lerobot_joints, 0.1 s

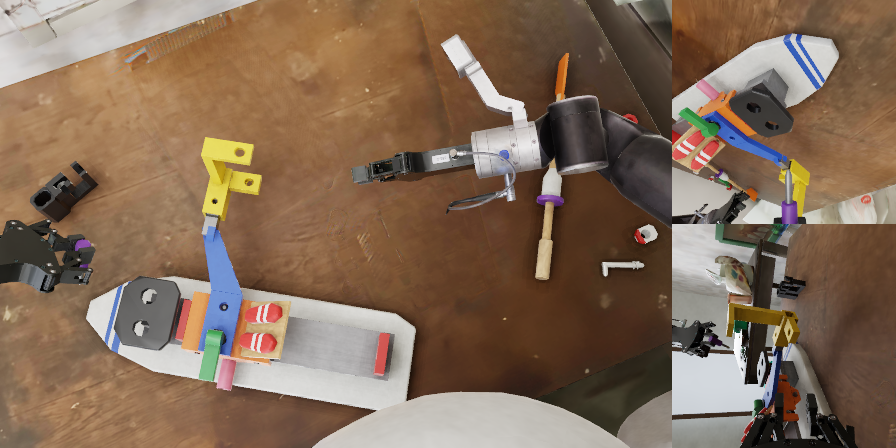R joints 12 63 -32 -92 115 44 21, 415 -165 146, 35 89 -28, 9 -33 -94, 21. L joints -110 56 120 -86 108 -28 55, 446 174 236, 2 -66 -75, 92 31 -24, 14. Camera 154 5 979, 25 -12 -96, -44 -90 0
{"right_j1.pos": 11.7, "right_j2.pos": 63.3, "right_j3.pos": -32.0, "right_j4.pos": -92.2, "right_j5.pos": 115.3, "right_j6.pos": 43.8, "right_j7.pos": 21.4, "right_grip.pos": 30, "left_j1.pos": -109.5, "left_j2.pos": 55.7, "left_j3.pos": 119.7, "left_j4.pos": -85.8, "left_j5.pos": 108.2, "left_j6.pos": -28.4, "left_j7.pos": 55.4, "left_grip.pos": 21}

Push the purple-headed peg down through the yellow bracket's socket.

{"right_j1.pos": 11.7, "right_j2.pos": 63.3, "right_j3.pos": -32.0, "right_j4.pos": -92.2, "right_j5.pos": 115.3, "right_j6.pos": 43.8, "right_j7.pos": 21.4, "right_grip.pos": 31, "left_j1.pos": -104.7, "left_j2.pos": 53.6, "left_j3.pos": 117.4, "left_j4.pos": -83.0, "left_j5.pos": 105.4, "left_j6.pos": -19.0, "left_j7.pos": 56.5, "left_grip.pos": 0}
